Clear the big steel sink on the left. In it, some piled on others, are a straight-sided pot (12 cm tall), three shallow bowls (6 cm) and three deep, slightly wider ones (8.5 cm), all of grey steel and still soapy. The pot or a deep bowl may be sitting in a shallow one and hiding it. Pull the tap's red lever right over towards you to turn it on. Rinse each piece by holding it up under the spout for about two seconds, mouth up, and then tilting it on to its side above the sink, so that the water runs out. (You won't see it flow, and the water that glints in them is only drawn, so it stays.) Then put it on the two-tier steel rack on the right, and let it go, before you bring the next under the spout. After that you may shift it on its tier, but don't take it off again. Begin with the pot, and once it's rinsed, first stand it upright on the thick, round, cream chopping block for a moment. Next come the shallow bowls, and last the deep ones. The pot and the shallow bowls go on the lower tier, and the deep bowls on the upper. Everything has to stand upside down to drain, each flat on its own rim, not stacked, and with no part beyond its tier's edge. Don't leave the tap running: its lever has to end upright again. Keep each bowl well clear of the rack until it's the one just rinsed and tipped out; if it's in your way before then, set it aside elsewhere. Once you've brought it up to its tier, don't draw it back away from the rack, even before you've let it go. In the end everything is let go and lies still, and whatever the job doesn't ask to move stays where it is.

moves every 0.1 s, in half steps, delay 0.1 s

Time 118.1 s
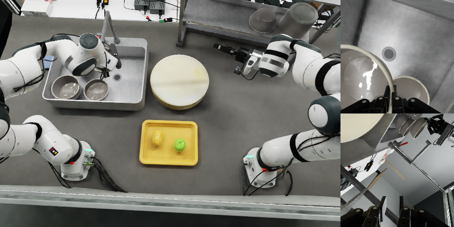C569 R561715428411508544465426443026e634636306 L416747409490597523531525408008e363635301

R414496467469472514500 L530454496492530495493
R424498471471474512500 L528458494492528495493
R418500471471474514500 L521468489492520495493
R414498469469474514500 L517478481492512493493
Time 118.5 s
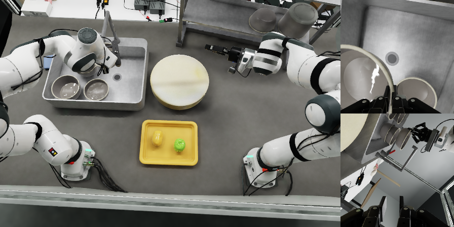C569 R549714424406506535476416451026e632637309 L418743412492597524519525405008e362635302

R424498471471476514500 L515484477492508493493
R418498469469474514500 L512486475492506493493
R416494467469472514500 L512486475492504493493
R424496471473474514500 L514486475492504493493
